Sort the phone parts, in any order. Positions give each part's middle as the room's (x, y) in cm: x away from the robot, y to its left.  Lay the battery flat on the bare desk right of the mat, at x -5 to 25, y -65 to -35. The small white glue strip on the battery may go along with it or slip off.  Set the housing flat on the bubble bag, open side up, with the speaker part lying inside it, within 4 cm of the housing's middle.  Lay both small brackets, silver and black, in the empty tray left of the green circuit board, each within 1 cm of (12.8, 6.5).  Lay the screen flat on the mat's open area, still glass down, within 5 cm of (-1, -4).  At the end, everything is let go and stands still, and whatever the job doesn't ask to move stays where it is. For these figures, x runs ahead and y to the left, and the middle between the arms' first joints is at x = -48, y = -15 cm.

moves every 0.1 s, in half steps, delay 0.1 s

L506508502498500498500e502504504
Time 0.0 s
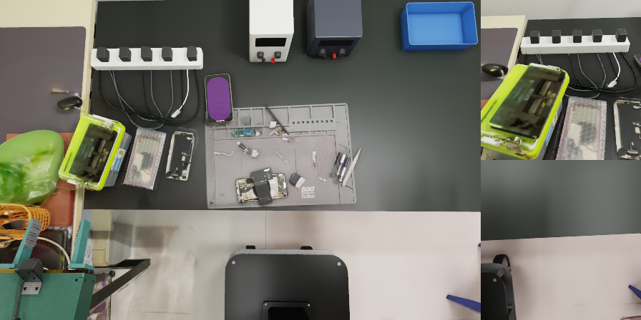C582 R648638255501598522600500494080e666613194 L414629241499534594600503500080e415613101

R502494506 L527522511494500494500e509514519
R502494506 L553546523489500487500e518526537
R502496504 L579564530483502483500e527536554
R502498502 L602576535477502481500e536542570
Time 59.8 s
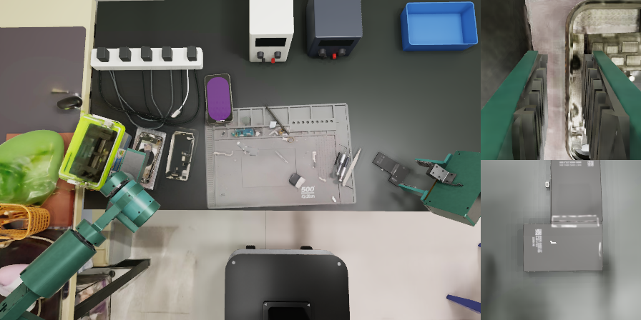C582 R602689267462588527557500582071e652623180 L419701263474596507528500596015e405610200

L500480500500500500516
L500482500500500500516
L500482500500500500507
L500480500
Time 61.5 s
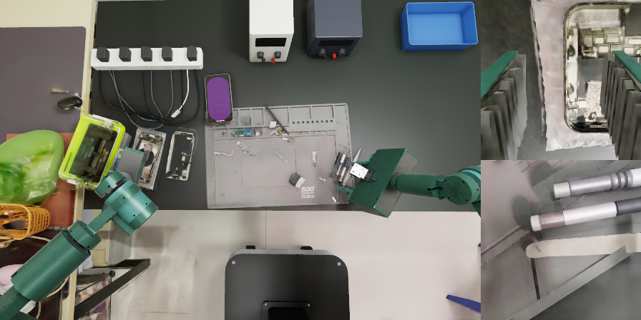C582 R562697265473595513552503585071e618613195 L420695263474596508529500596030e403609200

R438482491502488492500e451468515
R476492499e484488505
hold
hold
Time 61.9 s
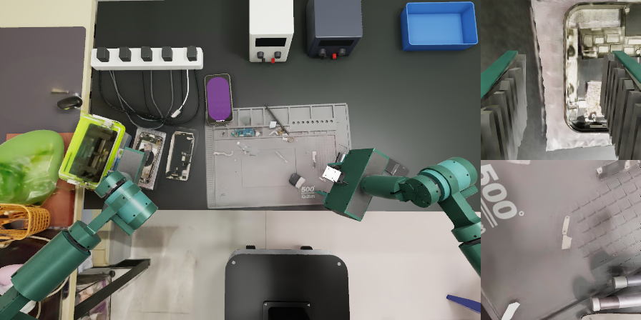C582 R549694264476596512546500589071e608607199 L420695263474596508529500596030e403609200

hold
hold
R502506500500500500460
R502512500500500500460
R502512502500500500460
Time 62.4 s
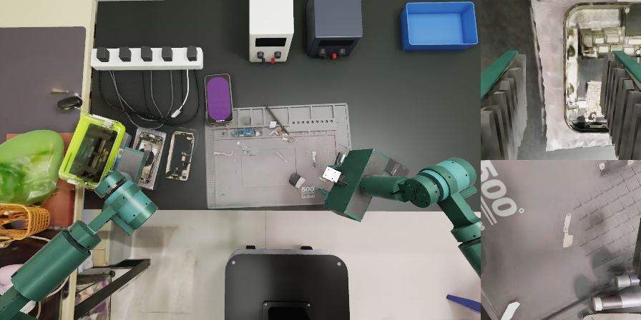C582 R550695263476596512546500589055e608607199 L420695263474596508529500596030e403609200

R504512502500500500470
R504512500500500500481
R502510500500500500492
R502508502
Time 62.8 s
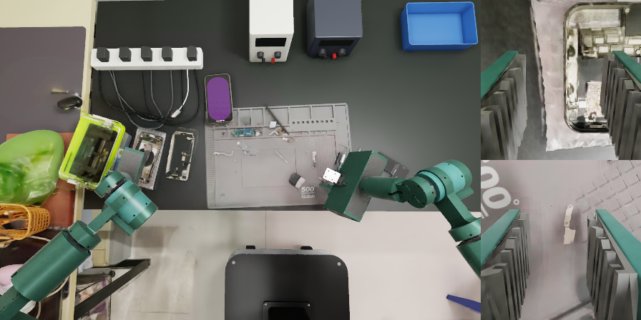C582 R551698263476596512546500589022e608606199 L420695263474596508529500596030e403609200

R502508502e507494510
R502508502e509494511
R504508502
R502506502
